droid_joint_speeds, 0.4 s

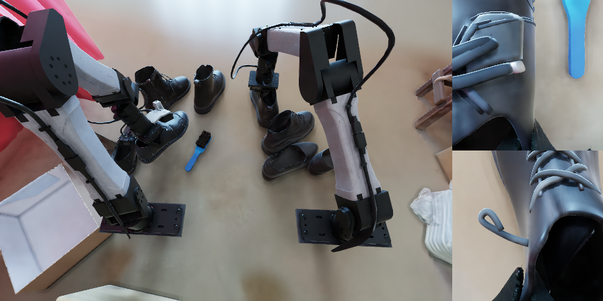R joints 20 150 122 -58 1 26, 479 -74 112, 7 1 -100, -10 -99 -2, 7. L joints 15 112 51 -36 12 46, 257 281 109, -7 -24 -97, -50 -83 24, 6. Camera -73 9 705, 46 6 -89, 5 -100 -4

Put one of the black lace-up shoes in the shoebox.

[0.00, -0.06, 0.04, -0.08, 0.00, 0.00, 1.00, -0.01, 0.01, 0.01, -0.01, -0.01, 0.00, 1.00]
